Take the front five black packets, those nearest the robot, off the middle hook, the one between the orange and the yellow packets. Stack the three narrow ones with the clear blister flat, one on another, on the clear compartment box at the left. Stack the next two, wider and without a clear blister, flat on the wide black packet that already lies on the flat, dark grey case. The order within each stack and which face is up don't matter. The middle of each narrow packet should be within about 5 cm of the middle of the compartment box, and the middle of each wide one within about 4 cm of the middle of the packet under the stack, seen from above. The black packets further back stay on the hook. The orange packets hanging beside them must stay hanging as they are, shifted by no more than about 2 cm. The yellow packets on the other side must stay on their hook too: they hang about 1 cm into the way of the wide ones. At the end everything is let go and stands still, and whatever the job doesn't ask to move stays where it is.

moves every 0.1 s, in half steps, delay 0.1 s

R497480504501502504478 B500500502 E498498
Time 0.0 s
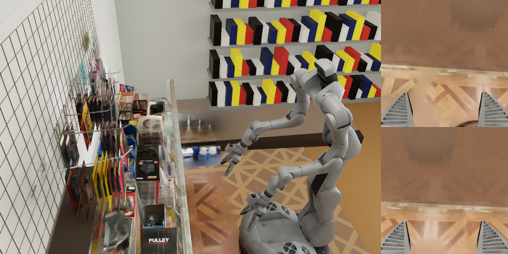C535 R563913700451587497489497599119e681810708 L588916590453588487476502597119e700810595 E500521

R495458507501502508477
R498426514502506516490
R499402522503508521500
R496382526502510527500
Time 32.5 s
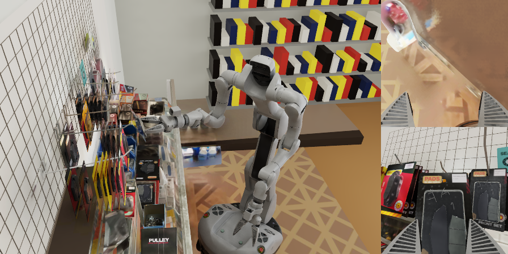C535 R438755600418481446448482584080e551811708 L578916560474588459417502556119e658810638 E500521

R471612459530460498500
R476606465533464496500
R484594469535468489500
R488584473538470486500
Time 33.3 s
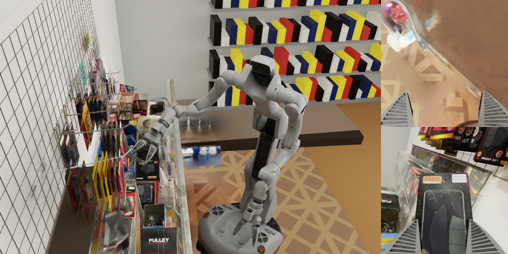C535 R433795591452525416414467539080e523803720 L578916560474588459417502556119e658810638 E500521

R499546490541486481500
R498540491541486481500
R495534494541488481500
R491528495540490482500
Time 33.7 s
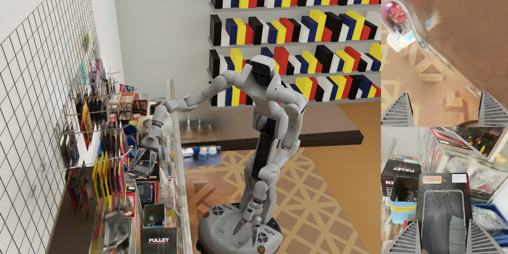C535 R438812589471561426405475516080e502789712 L578916560474588459417502556119e658810638 E500521

R488524492537490482500
R485520492537490482500
R480518488537490482500
R480516483536490483500
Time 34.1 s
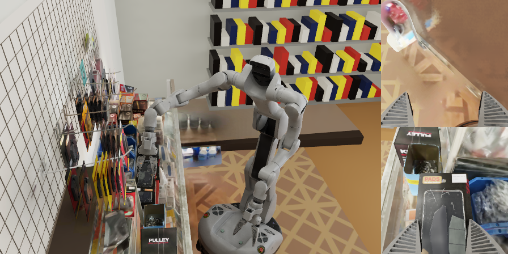C535 R441826590490585448401489501079e490774697 L578916560474588459417502556119e658810638 E500521

R482532476522492489500
R485550473509494495500
R497564487
R499556493
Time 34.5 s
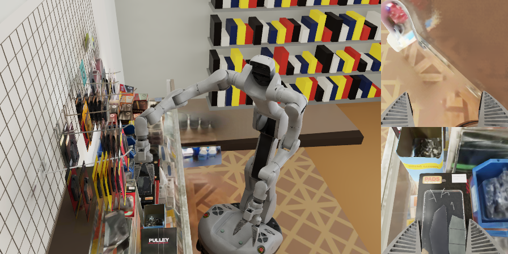C535 R439836588500592462400498495079e488765681 L578916560474588459417502556119e658810638 E500521

R497540497
R499530498e501504504
R499514498e497498505
R493498498
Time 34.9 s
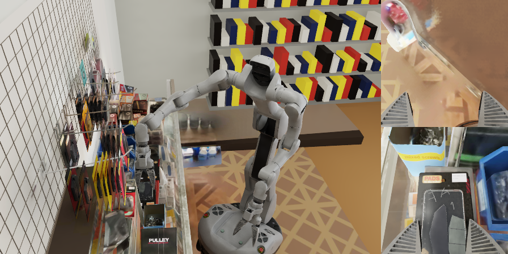C535 R440845588500593462400498495079e490768680 L578916560474588459417502556119e658810638 E500521

R493494498
R496494495
R496494495
R496496495
R497496497
